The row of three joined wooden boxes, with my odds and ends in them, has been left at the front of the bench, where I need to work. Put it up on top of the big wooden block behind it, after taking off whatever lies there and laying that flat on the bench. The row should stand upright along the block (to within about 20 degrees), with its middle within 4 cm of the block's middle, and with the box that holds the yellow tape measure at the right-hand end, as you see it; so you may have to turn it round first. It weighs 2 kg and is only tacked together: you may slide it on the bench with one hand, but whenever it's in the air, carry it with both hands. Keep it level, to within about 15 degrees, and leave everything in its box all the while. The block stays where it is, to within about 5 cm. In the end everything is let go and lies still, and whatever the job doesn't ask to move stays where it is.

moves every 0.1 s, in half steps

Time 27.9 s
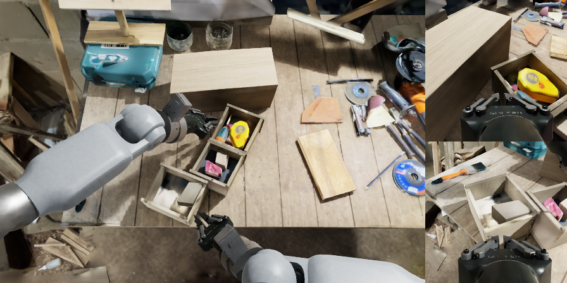C567 R487700284454571553575500566009e610627233 L506699351557570543559501419010e407609256

R466494516500510502500 L543498489500512500500
R466496518500510502500 L545496487498512498500
R466494518502510502500 L544498483498514498500
R468494520502510502500 L543498485500514498500
R470494521500510502500e463508526 L540498483500512498500
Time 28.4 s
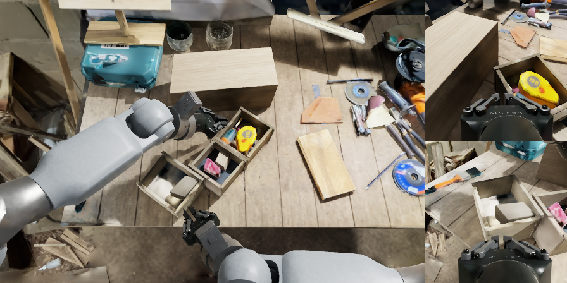C567 R480700288459571557581500559009e601632239 L513699350561570537552501414010e412609258

R472496523500510502500e460506525 L540500479500512500500
R473494527502510502500 L542502475498514500500
R475494529502510502500 L543504473498514498500
R475492529502510502500 L541506471498514498500
R477494531500512500500 L537506472498514500500
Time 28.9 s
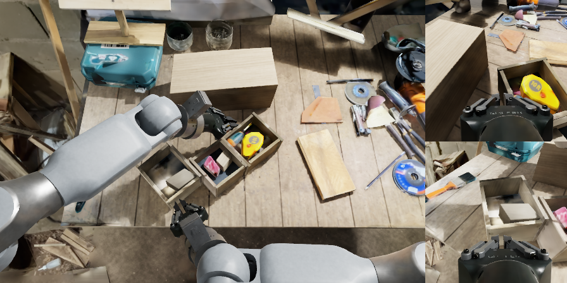C567 R475701293464571560586500551009e592634244 L520698347564570532544501410010e416609260

R477492533500512502500 L537508470498514500500
R480492534502512502500 L537506468498514500500
R484494534502512500500 L535506468496514500500
R484494536502512500500 L533506470496514500500
R486492538502512502500e470520503 L533506470498514500500
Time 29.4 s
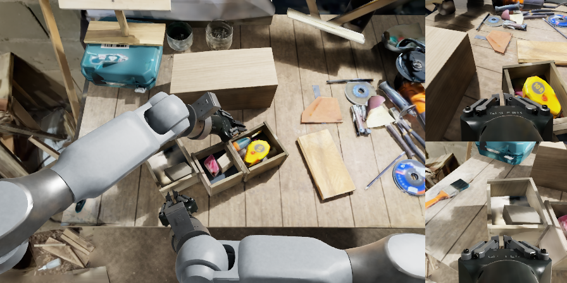C567 R470700300470571563590500543009e583637247 L526698343567570526535501406010e420608261

R490494535502510502500e474518501 L529506471498514500500
R493496527502508502500 L523506473498510500500
R496496523502506500500 L519506476498508500500
R498494522500506500500 L519506476498508500500
R498494522500506500500 L519506474498508500500
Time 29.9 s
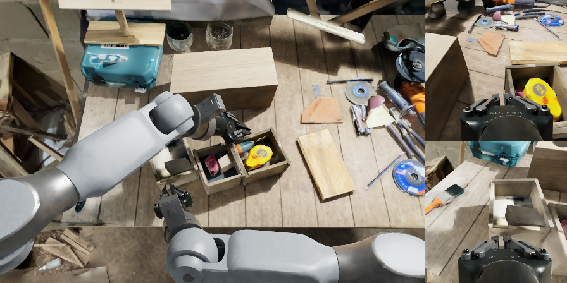C567 R468700304473572565593500538009e579639247 L529698341568570522530501405010e422608261

R498494522502506500500 L517506476498508500500
R498494520504506500500 L517506476498508500500
R500492520502506500500 L517506476498508500500
R500494520 L517508476498508500500e504514500
R500494518 L516508478496506500500e502514500
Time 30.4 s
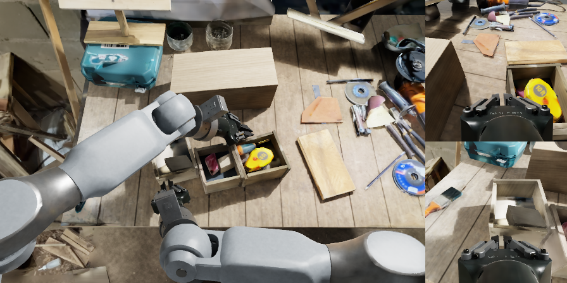C567 R467700307476572565594500535009e576640248 L530698340568570520526502404009e423608262

R502494514 L514508478
R503492512 L512506481
R503492510 L512508481
R503492510 L512508481
R503492510 L512506481
R503492510 L512508481
R503492510 L512508481
R503492510 L512506481
R503474508502502502500 L509482489498498498500
R502456504 L508456495498492498500
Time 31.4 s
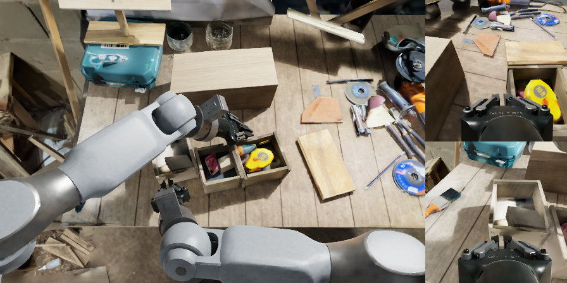C567 R467698307476572566594500534009e576639248 L530697339568571520529500404010e421608261

R500432500 L494426505498482498500
R499420494 L478408521502474498500
R515432492 L453440513502474498500
R531452490502496500500 L443478498500476498500
R535472492 L447502492498480500500
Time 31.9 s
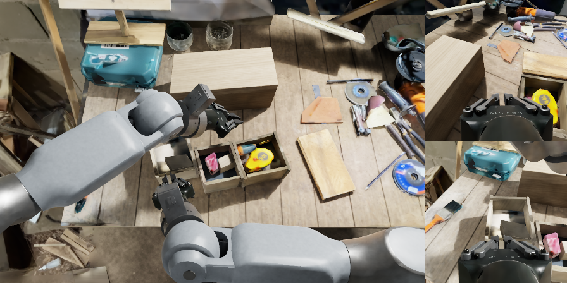C567 R472684306476571566594500534009e581634249 L519684343562570536550500413010e408604257

R542486493500494500505 L449500492500480498507
R552496496500490500505e564472481 L443498494502476498507
R554500498500492498500e562470481 L443504492500478500505
R558502498500492498500 L448502486500478498505e457492475
R564504493500492500500 L442498488502472498500e453490471
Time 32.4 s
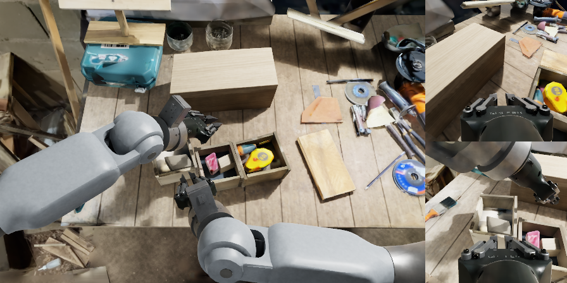C567 R484683306471570565591500541013e595628244 L503684343553569550568500427018e395605251

R552504496 L454502489502482500500
R548504497500494498505 L466502482500482500500
R558504498500492500505 L452502483500472498500
R553504502 L468500485500482498500
R550504500498498498500e542466475 L476498481502482500505e485492488
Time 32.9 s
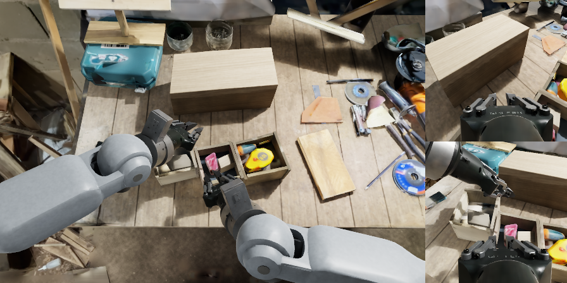C567 R497684307469570564590500544018e608624236 L491685340542568560582500442020e387606245

R557502502498494500500e549460466 L464494482502472500505e482494486
R553500508 L474500481500482500500
R551504508500500498505 L477500478500482498500
R557502510500500498505 L466494482502472498500
R549502509 L478498482500480500500
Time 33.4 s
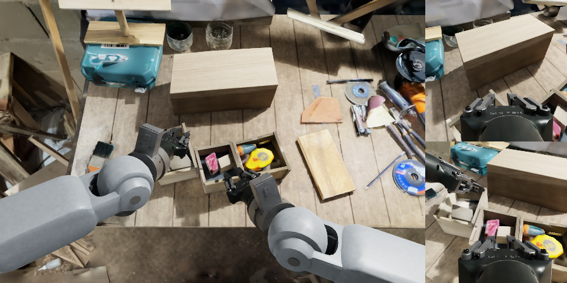C567 R510684309468570563589500545022e618618228 L482685337528568568593500462024e384607242

R546502515500504500500 L483498478500482500500
R555502520500506500500e524474477 L470492479502472500500
R550504519500506498500e519472486 L482498480502482498500
R547500521500506500505 L484498480502482498505
R555502526498508500505 L464496480502470500505
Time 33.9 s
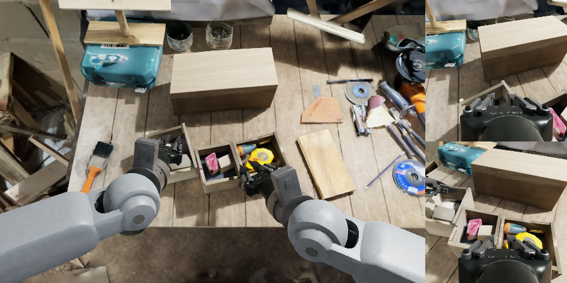C567 R521684314471570565591500541025e622614224 L474685332512567573599500483026e383609241

R547502523500508498500 L482496482500480500500
R543500523500508500500 L486498481500482498500
R553500528498510500500 L468496481502472500500
R547500525500510500500 L482500482500482500500e504520500
R541500522500508500505 L488500481500484498500e506520501
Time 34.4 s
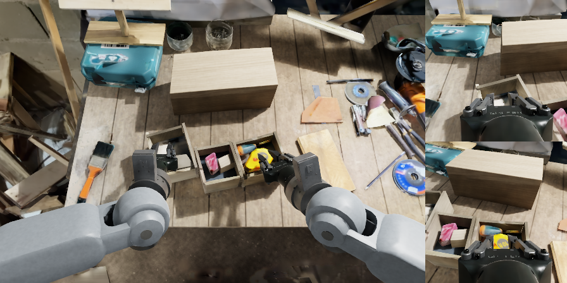C567 R532684320476571567594500534026e624612221 L468685328499567574600500501028e384612242

R541504522500506500505e507484493 L474500485502478500500
R545506523500508500500e506482495 L478504482500480500500
R538506518500508500500 L484504486500484500505
R530508513 L487500489502486500505
R523508511498504500500 L491500491502488498500
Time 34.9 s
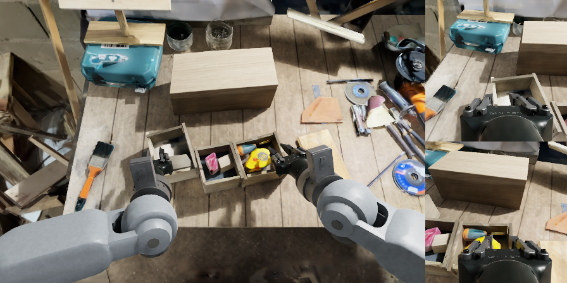C567 R541685326479570568596500529031e626610219 L461687324485566573598500520031e386614243

R521506510 L493500495500492498500
R517504506 L494500497500494500500e507480511
R513504505500502498500 L496500496500494500500e510476513
R512504503 L494498499502494502500
R510506503500502500500 L494500497
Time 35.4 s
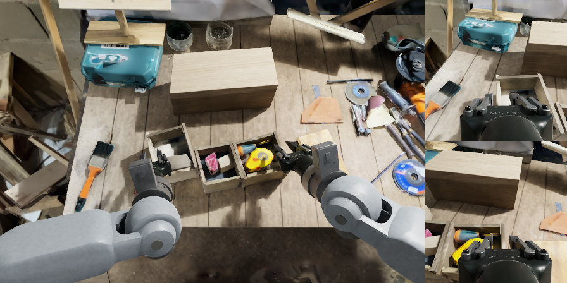C567 R545685328481570568596500527031e626610219 L459687323481566572597500525032e388612244

R510506503e500486504 L494500497500496500500
R510506503498502500500e500484504 L494502497500494500500e507478509
R508502501 L496502498e507478509
hold
R500502496
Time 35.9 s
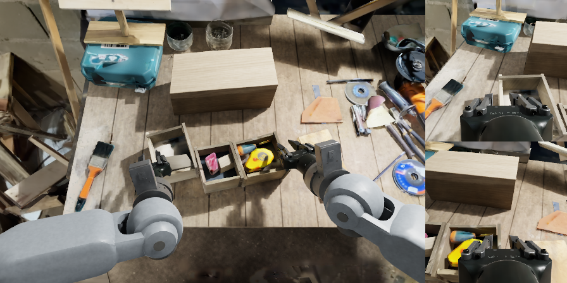C567 R546686328482570569597500526031e626608219 L458687322479566572596500528032e389610246

R500504496
R498504496
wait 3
R500518500 L502518500
R498536500 L502536500
R500556500 L500554498
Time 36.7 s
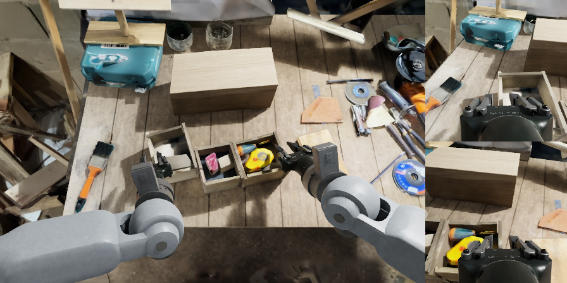C567 R546690328481570568596500527031e625609220 L458692323479566572596499528032e389611246

R500564500500502500500 L498560498
R502550498 L498548498
R502536498 L498532498498502500500e507498505
R502516502500502500469 L500512502500502500468e505490506
R500506500500502500469 L498502502500500502468
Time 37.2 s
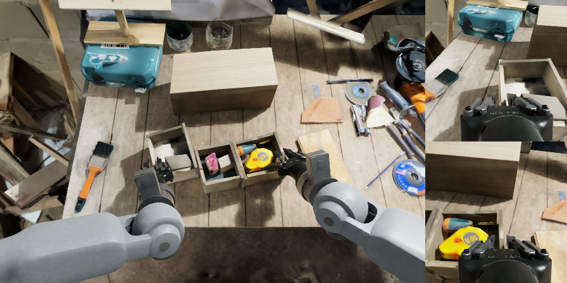C567 R546699328482571569597500525015e624612222 L458700323480566572596500527015e391613247

R500502500500500500480 L502500500500500500478
R500502500500500500493 L500500500500500500494
R500502500500500500493 L500500500500500500493
R500502500500500500492 L500500500500500500493
R500494502 L500492502
R501486506 L500484504
R501468510 L501466510
R502450518e504496496 L502448516
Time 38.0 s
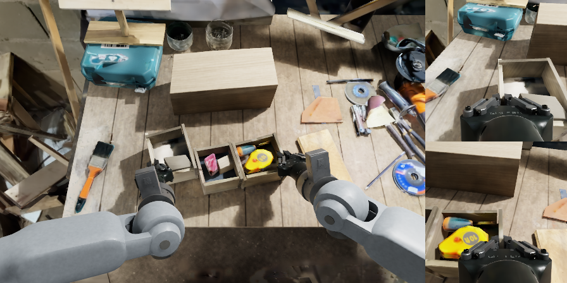C567 R546698327482573566596500526008e624612222 L458699322480568570596501527008e391612247

R503438526e504494496 L503438524
R503434530506502503493 L503436528506500499493e498460504
R502454522506502501493 L502456518e501470506
R502470520506502501493 L502472516506500499494
R504480516 L503484510
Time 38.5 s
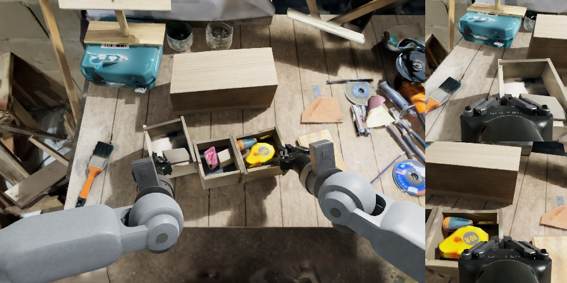C567 R546692329482573566597500526008e624611221 L458692324479568571596501527008e391607247

R504480514 L503484510
R502480514 L503484510
R502480514 L503484510
R502482514 L503486510
R503486510 L503488508
R503490508 L502492504
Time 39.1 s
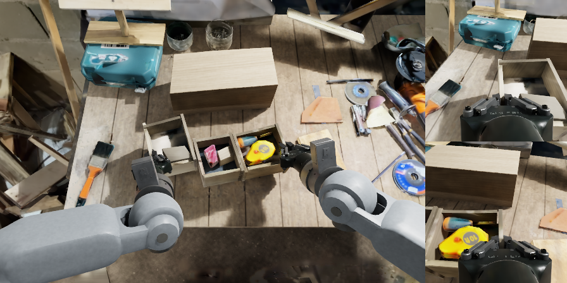C567 R546690330482572567597500526008e624610221 L458690325479567572596500527008e391607247

R500494504 L502496502
R500496502
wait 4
R500484504 L500486502
R500468504 L500470504
R501434508 L501434508
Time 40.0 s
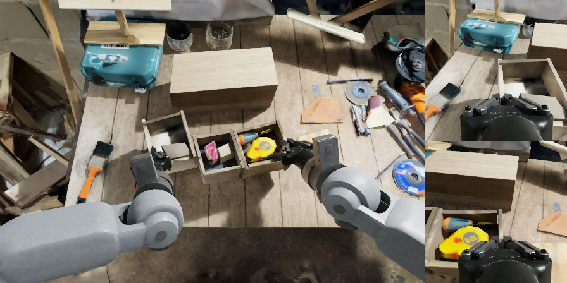C567 R546687331482571568597500525009e624610221 L458687326480566572596500527008e390605247

R501412512 L501412510
R502398518 L502398518
R502398520 L504400522
R504414538 L504416540e506446503
R505428560502502500493 L505430562e517448508
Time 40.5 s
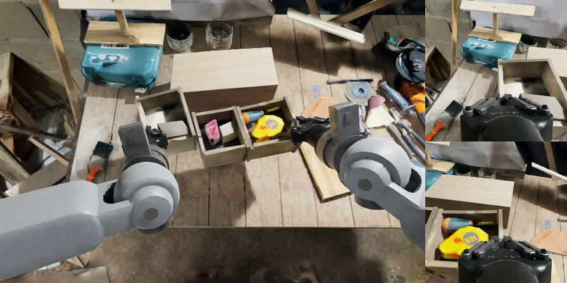C567 R547662338482571568597500525009e624602223 L459663332480567572596500527008e390594247

R506458572e472464541 L504458576502502500494
R506486572e469464544 L504484576
R507502560 L505500562
R509504561 L505500564
R507504566 L506502570
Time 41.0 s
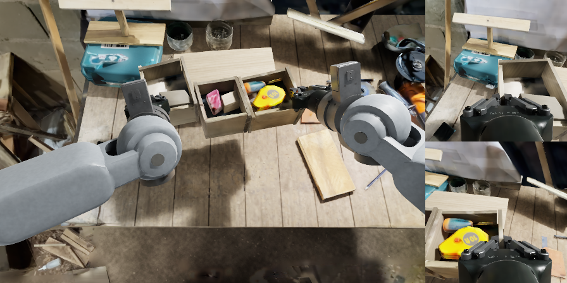C567 R548658355482570569597500524009e617596232 L460659350480566572596500526008e396591251

R507506562e462472538 L505502564
R507506560498502498493e460468541 L503502564498502500494
R507504566 L504502570
R507502564 L505500566
R511504563 L507500566
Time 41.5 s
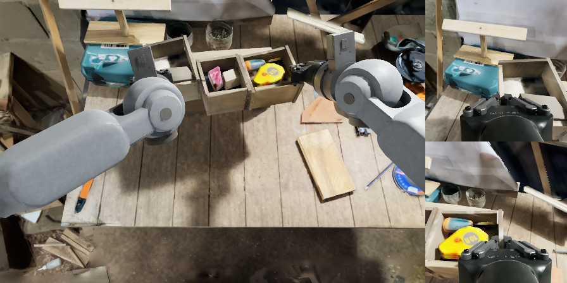C567 R549657370483570569597499524009e607592241 L461659366481567572597500525008e405592256

R509508565e446480540 L506502570
R507508560498502500493e446476538 L503502564
R508508557 L503506562
R506510554 L504506558502502500494
R505514544 L501510548e534524512
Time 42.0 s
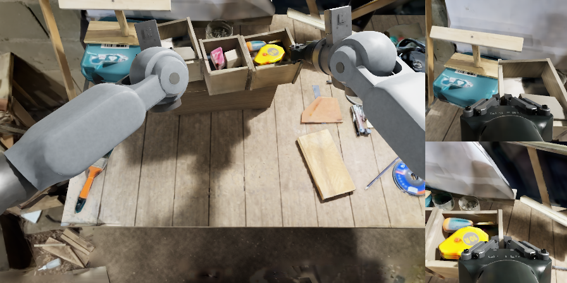C567 R550658385484570569597499524008e596590249 L463659382482566573597499525008e415594260

R503516528 L499510530e525522509
R506524513e471490513 L504518516
R505530506498502500493e479488510 L503522510
R507526505 L503524506
R505520506 L503518506
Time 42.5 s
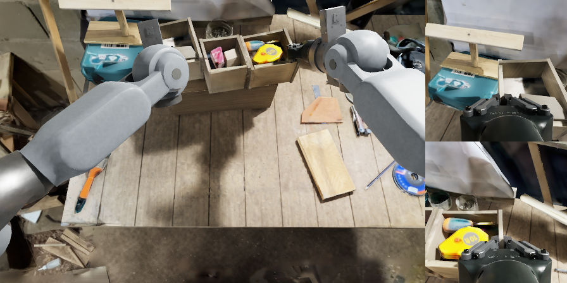C567 R550662388484571569597500523009e590589252 L463664385482566573597499525008e418598261

R504518504 L502514504
R504520502 L502514502
R504518500e487490506 L502512502
R504518500e487486506 L502512502
R506516499 L504514500
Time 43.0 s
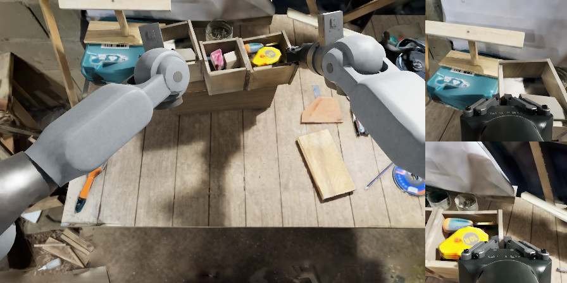C567 R550665389484570569597500523009e589589253 L463666386482567572597499525008e419599261

R504512500 L502510500
R504508500 L502506502
R504508500 L502504500
R504510500 L502504500
R504510498 L502504500
R504508498 L502504500
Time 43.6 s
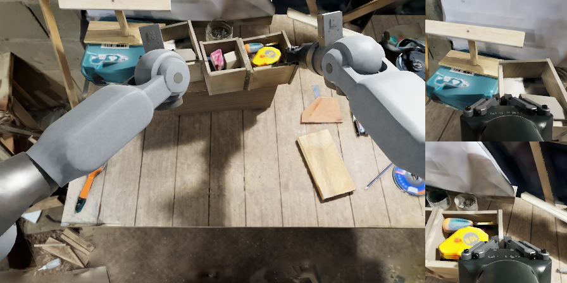C567 R550666389484570569597500523009e588589253 L463667386482566573597499525008e419599261

R504508498 L502504500
R504508498 L502504500
R504506498 L502504498
R504506498498502500526 L502504498500500500526
R502506498498502500526 L502504498500500500526
R500506496498500500521 L500506498498500500522
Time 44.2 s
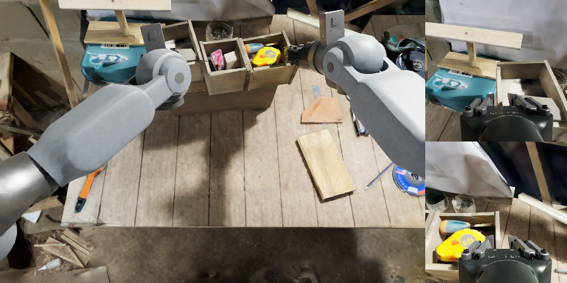C567 R552665390485570570598500522030e588589254 L464666386482566573597499524029e419599261

R495510492498498500506 L496510496498500500507
R495510494 L496508496
R498508496 L496508496
R500506496 L496504498
R499490494 L498486496
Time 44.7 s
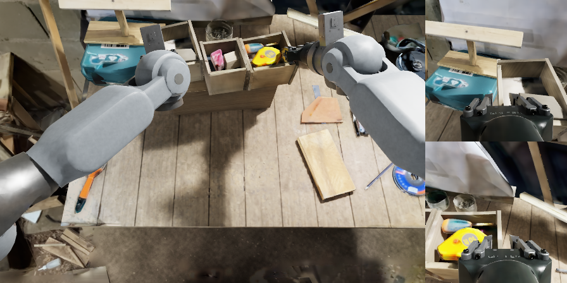C567 R551666389484570569597500522033e589588253 L463667386482566573597499524032e418598261

R499472490 L499470492
R502436482 L500438482
R503414472 L499416470
R505428453 L497432452
R507456437e551450454 L495460438e445500480
